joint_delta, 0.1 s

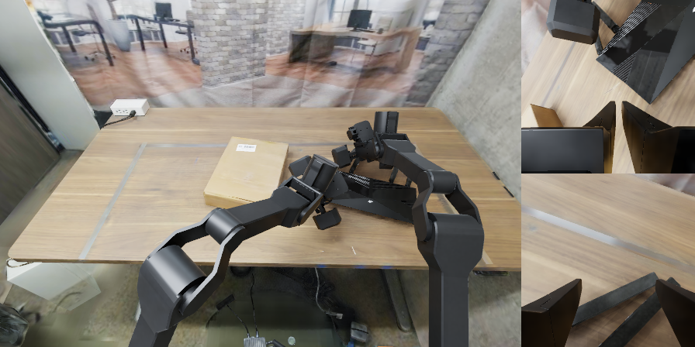R joints -5 142 116 -14 -12 -22, 657 -269 75, 76 14 -63, 31 -94 16, 63. L joints -42 127 93 -2 -11 37, 472 -132 95, 71 -39 -58, -70 -43 -57, 5. Camera 23 19 639, 68 2 -73, 1 -100 -2

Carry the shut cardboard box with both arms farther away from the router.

R527478477466483416499 L571459459469552643501
